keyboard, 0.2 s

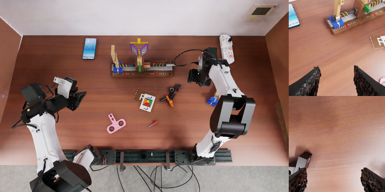R 278 816 357, -6 99 16, 98 8 -18, 62. L -291 692 250, 42 64 64, 87 -9 -49, 40. Camera 903, 0 95 31, 100 0 0

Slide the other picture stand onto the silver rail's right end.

R> d29 r5 s3 k4 e4 x1
